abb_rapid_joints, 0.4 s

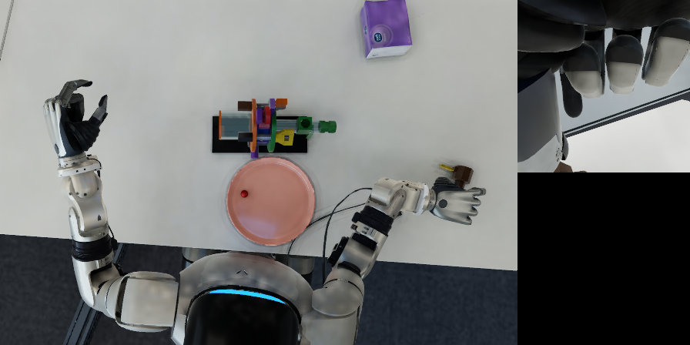R joints -20 -17 -22 23 -41 69 -34, 259 -424 64, 40 -45 -80, 22 89 -39, 25, tips -12 -79 124, -13 -116 124, -1 -82 78, 13 -84 74, 29 -88 66. L joints 11 38 27 -25 -2 16 2, 305 279 265, 80 -60 3, 49 67 56, 24, tips 21 72 133, 19 108 131, 20 80 83, 32 82 74, 44 86 63. Camera 132 -11 899, 12 2 -99, 13 -99 0
T_ROB_R: MoveAbsJ [-20.1,-17.3,-21.9,23.4,-40.5,69.4,-34.4], vmax, fine, tool0;
T_ROB_R: g_MoveTo 25.1;
T_ROB_R: Set_thumb [-12.0,-78.6,124.2];
T_ROB_R: Set_index [-12.7,-116.0,123.6];
T_ROB_R: Set_middle [-1.3,-82.3,77.9];
T_ROB_R: Set_ring [13.1,-84.4,73.6];
T_ROB_R: Set_little [28.5,-88.4,66.3];
T_ROB_L: MoveAbsJ [11.3,38.1,26.8,-25.3,-1.7,15.5,2.3], vmax, fine, tool0;
T_ROB_L: g_MoveTo 23.8;
T_ROB_L: Set_thumb [20.9,71.8,132.8];
T_ROB_L: Set_index [18.9,108.1,131.3];
T_ROB_L: Set_middle [19.5,80.1,82.6];
T_ROB_L: Set_ring [32.1,82.4,74.2];
T_ROB_L: Set_little [44.3,85.8,63.2];

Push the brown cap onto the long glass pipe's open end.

T_ROB_R: MoveAbsJ [-21.3,-15.8,-25.7,30.5,-38.1,62.7,-39.6], vmax, fine, tool0;
T_ROB_R: g_MoveTo 32.0;
T_ROB_R: Set_thumb [-12.6,-77.1,124.7];
T_ROB_R: Set_index [-13.1,-117.5,124.0];
T_ROB_R: Set_ring [13.1,-84.4,73.4];
T_ROB_L: g_MoveTo 26.2;
T_ROB_L: Set_thumb [20.9,72.0,132.7];
T_ROB_L: Set_index [19.0,107.4,131.1];
T_ROB_L: Set_middle [19.5,80.1,82.5];
